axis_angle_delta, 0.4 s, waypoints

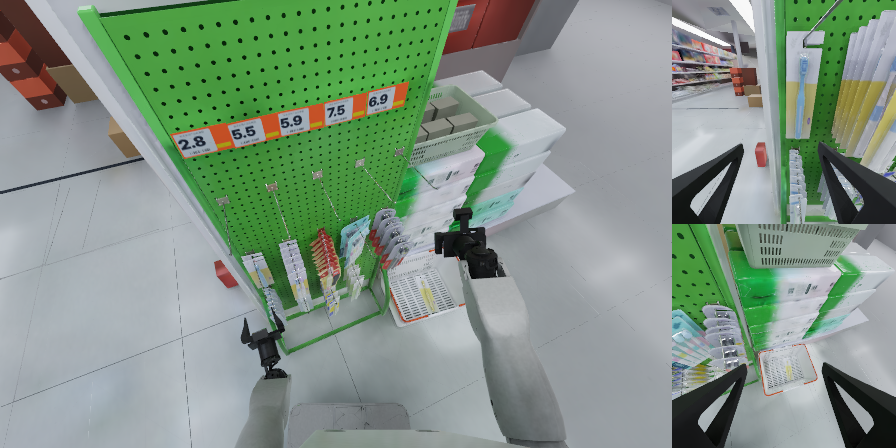R 605 -298 943, 80 -9 -60, 2 -98 18, 89. L 426 318 698, 92 38 0, 38 -92 -2, 89. Base. Camera 161 60 1646, 56 0 -83, 0 -100 0

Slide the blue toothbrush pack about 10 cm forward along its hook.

right position: 0.0 0.0 0.0
left position: 0.0 0.0 0.0; rotation: 0.08 -0.69 -0.72 0.7
base: 2.1 0.3 -2.3
